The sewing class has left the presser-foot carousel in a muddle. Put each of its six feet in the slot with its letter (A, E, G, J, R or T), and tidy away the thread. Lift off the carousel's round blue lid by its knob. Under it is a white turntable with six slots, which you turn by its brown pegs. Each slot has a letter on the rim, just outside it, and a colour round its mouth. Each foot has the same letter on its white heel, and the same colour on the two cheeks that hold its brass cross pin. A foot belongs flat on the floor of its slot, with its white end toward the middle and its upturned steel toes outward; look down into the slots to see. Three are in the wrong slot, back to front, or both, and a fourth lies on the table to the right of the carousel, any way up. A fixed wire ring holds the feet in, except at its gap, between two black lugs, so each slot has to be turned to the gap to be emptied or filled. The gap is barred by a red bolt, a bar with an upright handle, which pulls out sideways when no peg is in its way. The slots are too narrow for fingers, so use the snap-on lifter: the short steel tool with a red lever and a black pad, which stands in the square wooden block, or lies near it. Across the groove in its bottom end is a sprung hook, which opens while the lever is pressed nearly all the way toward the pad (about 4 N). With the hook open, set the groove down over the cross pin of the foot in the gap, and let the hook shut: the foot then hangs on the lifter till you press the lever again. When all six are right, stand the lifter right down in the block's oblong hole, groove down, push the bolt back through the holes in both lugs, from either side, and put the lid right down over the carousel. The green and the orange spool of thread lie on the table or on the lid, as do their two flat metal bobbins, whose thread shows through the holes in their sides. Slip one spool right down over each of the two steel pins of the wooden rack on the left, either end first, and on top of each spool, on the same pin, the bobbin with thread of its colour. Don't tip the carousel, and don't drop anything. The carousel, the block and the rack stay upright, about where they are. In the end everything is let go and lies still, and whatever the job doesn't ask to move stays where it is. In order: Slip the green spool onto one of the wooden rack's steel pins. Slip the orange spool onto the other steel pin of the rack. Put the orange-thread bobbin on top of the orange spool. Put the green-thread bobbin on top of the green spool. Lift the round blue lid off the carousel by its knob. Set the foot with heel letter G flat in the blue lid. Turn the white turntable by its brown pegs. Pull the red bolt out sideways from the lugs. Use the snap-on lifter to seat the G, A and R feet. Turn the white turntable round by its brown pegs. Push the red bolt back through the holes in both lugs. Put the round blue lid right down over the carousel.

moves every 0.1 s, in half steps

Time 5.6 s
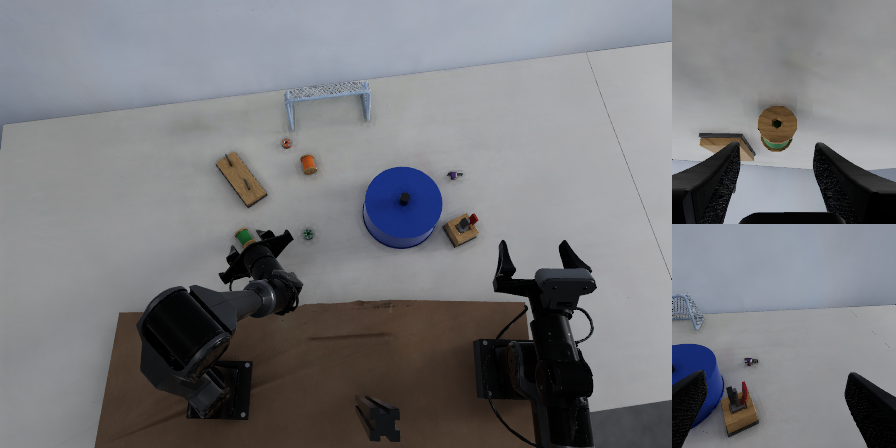C572 R587698305504522597600505495100 L452735321463573558417503444056

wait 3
L496510504
L493518507500498500500
L493524509
L495522510500498498500
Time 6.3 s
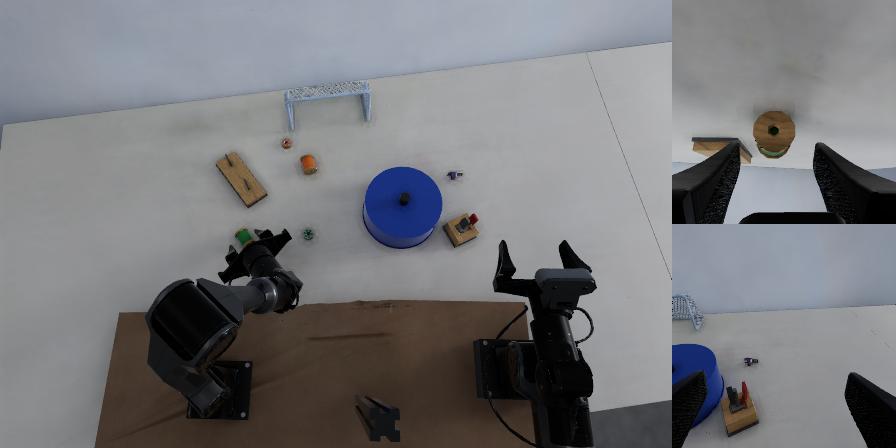C572 R587698305504522597600505495100 L450738322461572558418502443056

L499518506
L504516504
L504518504
L504520504
